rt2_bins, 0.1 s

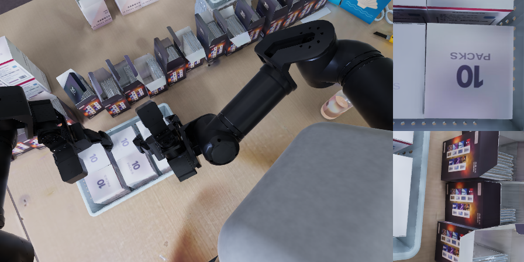R 447 50 121, 66 2 -75, 4 -100 1, 85. L 456 247 99, -17 1 -98, 5 100 0, 92. Camera 164 72 882, 25 -16 -95, -53 -85 0

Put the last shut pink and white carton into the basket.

0 128 128 129 126 128 143 87 128 128 129 128 128 128 0
